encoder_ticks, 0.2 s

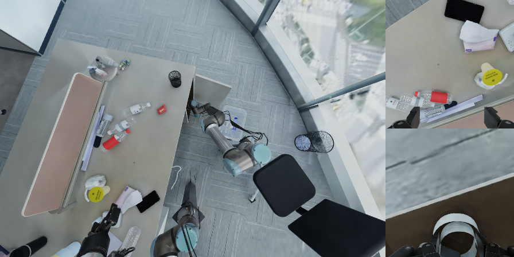R joints 70 41 15 -161 -81 -31, 721 -382 -657, 30 6 -95, -21 98 0, 54. L joints 73 -126 111 -102 -81 -16, 373 370 430, 48 1 -88, -3 100 0, 87. Camera 304 -52 994, 10 -11 -99, -72 -69 0
2843,2518,2215,214,1129,1700,54,2876,613,3313,886,1123,1860,87

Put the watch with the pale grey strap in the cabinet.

2845,2524,2206,217,1129,1703,13,2876,613,3313,886,1123,1860,87
